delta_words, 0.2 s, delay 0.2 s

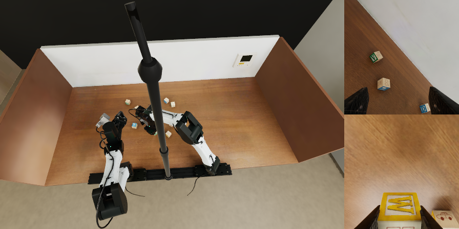R -121 927 426, -1 100 0, 64 1 76, 30. L -323 785 464, -15 26 95, 62 -72 29, 61. Camera 995, 0 86 52, 100 0 0

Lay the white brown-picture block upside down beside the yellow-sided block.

R right 5 down 8 near 2 tipnear 1 tipright 2 close 10 L left 5 ccw 2 tipleft 1 open 1
